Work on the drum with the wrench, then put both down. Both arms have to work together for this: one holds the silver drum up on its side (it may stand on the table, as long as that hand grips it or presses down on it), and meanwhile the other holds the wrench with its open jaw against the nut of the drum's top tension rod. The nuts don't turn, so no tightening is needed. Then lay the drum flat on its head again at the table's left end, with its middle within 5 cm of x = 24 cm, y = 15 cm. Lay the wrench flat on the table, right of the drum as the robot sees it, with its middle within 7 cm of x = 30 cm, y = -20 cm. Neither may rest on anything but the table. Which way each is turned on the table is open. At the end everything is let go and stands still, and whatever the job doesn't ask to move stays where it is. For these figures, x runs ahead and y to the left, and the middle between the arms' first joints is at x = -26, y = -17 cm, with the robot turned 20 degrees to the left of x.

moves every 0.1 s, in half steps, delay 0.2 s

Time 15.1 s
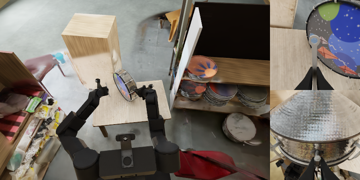C555 R494768429426543552527589464009e543789348 L442764431537561570591460487007e376751341

L521426508532522499494e498502496
L517424510532520499494e500500500
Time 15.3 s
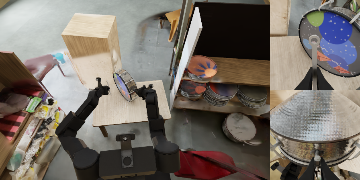C555 R494768429426543552527589464009e543789348 L445759432544553572589461475007e376751341

L519428514530518497494
L525438514528520499494
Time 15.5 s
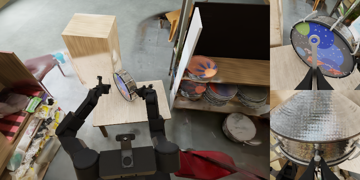C555 R494768429426543552527589464009e543789348 L449750432552542574585465460007e376751340

L525430516530520499494
L520420518532518499494
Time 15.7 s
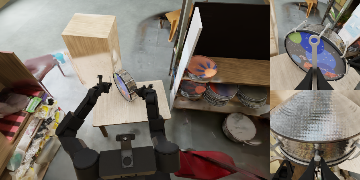C555 R494768429426543552527589464009e543789348 L452746433559535573581469450007e376751341

L520424520532518499494
L524432522530518499494
